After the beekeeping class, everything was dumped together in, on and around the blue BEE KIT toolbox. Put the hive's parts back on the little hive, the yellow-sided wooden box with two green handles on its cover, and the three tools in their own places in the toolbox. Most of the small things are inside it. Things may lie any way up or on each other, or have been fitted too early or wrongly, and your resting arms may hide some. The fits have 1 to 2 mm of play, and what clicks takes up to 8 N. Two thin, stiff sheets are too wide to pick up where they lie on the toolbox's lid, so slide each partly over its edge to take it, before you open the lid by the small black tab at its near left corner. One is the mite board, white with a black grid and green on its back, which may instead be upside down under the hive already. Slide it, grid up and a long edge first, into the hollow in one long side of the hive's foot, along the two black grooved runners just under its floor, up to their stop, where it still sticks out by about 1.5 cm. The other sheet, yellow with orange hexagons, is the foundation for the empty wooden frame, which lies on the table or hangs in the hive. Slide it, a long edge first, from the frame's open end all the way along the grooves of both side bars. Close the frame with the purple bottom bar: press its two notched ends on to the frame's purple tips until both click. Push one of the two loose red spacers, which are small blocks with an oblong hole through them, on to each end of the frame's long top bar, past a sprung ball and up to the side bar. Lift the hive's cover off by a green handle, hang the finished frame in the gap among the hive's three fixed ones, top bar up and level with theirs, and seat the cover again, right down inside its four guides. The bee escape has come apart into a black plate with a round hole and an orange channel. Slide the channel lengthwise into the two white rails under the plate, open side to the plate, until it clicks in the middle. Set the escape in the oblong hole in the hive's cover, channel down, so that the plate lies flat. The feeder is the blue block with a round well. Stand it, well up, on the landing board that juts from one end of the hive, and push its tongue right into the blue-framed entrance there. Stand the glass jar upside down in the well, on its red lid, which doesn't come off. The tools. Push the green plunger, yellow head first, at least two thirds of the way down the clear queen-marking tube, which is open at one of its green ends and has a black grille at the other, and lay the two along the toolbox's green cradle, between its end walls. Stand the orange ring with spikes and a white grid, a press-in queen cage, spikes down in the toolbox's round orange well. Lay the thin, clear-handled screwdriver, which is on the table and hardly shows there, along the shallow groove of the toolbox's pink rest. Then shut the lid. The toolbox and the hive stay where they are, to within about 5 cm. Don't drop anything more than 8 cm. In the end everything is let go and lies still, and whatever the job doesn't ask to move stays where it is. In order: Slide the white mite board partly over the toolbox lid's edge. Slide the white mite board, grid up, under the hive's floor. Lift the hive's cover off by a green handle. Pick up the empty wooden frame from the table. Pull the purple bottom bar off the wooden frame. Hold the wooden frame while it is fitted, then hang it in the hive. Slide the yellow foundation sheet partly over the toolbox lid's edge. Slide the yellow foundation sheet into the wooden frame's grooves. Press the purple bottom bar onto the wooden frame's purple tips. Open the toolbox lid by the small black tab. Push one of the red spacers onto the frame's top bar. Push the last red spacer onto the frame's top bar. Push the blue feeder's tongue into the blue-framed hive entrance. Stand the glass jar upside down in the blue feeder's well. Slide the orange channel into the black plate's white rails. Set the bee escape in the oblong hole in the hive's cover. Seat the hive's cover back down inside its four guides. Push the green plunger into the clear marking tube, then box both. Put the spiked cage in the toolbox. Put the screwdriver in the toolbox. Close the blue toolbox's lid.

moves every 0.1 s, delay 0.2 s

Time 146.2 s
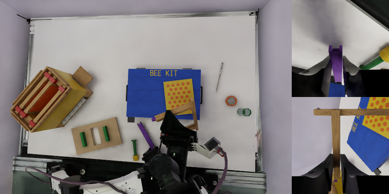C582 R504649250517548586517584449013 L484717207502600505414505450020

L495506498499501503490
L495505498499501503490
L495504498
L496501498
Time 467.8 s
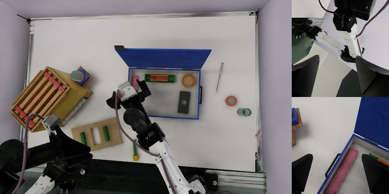C582 R457684277453531583588507547097 L441642221584547526530418549068

R563520521495527494500
R565522520494528493500
R571527521493531493500
R567527519493529492500
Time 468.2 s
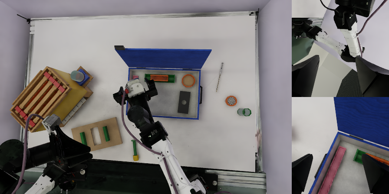C582 R465686281465532588594508534097 L441642221584547526530418549068

R560526515493524492500
R558530513492524492500
R561534515492525492500
R559534514492524492500
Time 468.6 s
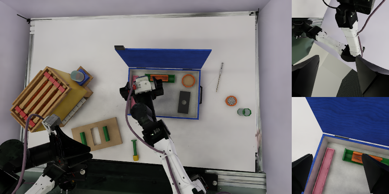C582 R472687284476533591597509522097 L441642221584547526530418549068

R558536515492523492500
R554534513493522492500
R550531511494520492500
R547530511495518492500
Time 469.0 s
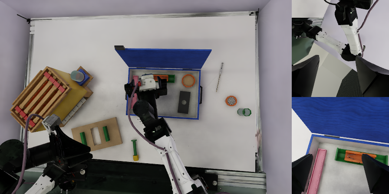C582 R477690286484536592599509514097 L441642221584547526530418549068

R545527511496517493500
R544526511496516493500
R543526511496515494500
R542526511497515494500
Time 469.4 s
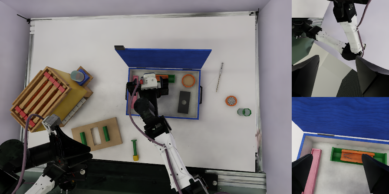C582 R479695287488538592599507510097 L441642221584547526530418549068

R542523510497515494500
R541523509497514494500
R541522508497514494500
R541521508497514494500
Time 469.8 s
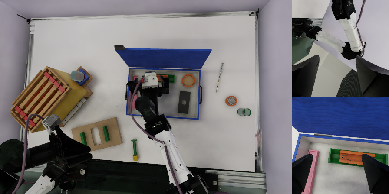C582 R479698288489539592599507509097 L441642221584547526530418549068

R540521507496514493500
R540520506496514493500
R540518506496514493500
R540517506496514493500
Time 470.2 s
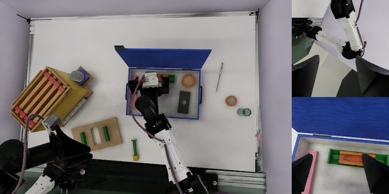C582 R480699289489538592599508509097 L441642221584547526530418549068

R541517506496514494500
R537517505497513494500
R528514501497510495500
R515509498498506496500
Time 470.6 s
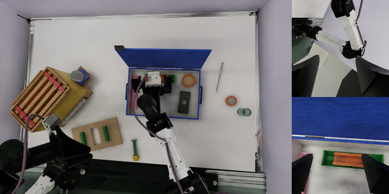C582 R484700290494539592600506504097 L441642221584547526530418549068

R507503498499503497500
R502500499
hold
hold
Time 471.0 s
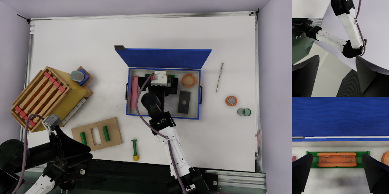C582 R491703290503541591600502496097 L441642221584547526530418549068

R498499499
R498499500
R498499500
R498499500
R498499500
R498499500
R498499500
R496502500
R495505501
R495506501499499501500
R495508502
R495508504
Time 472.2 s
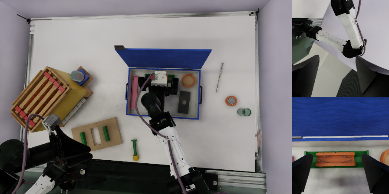C582 R491704290504542591600501495097 L441642221584547526530418549068

R495508505
R495507505
R494501505502499502500
R494497506503499503500
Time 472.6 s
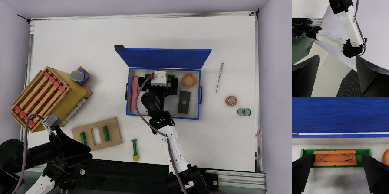C582 R491707290504544590600500495097 L441642221584547526530418549068

R495495505503499503500
R495495505503499503500
R495496505503499503500
R495496504503499502500
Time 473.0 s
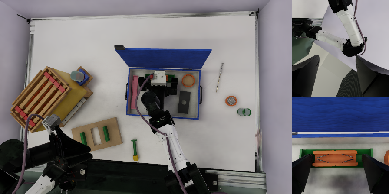C582 R491708290504544590600500495097 L441642221584547526530418549068

R496497504502499502500
R497498503
R498498502
R499498501
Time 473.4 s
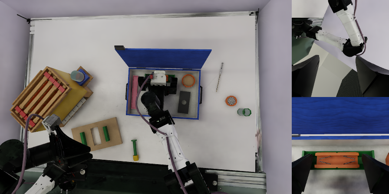C582 R490708291503542590600501496097 L441642221584547526530418549068

hold
hold
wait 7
R500499501501500500460
R500499501501500500460
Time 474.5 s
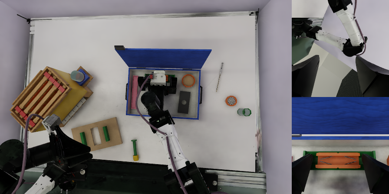C582 R489708291502542591600502497097 L441642221584547526530418549068

R500495501501500500460
R500492500500500500460
R500485499500500500460
R500478497500500500460
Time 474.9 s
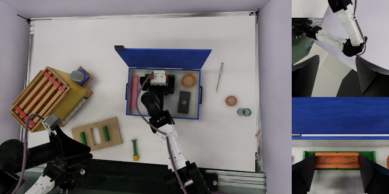C582 R489708291502542591600502497079 L441642221584547526530418549068

R501469493
R502461489
R501466490
R500477492
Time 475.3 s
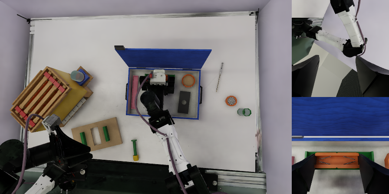C582 R489706291503543590600501496079 L441642221584547526530418549068

R501491494
R502499495
R502498496
R501496497
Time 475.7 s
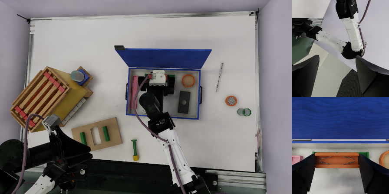C582 R489698290502542591600503497079 L441642221584547526530418549068

R501494498
R501493500
R501494501
R501497501
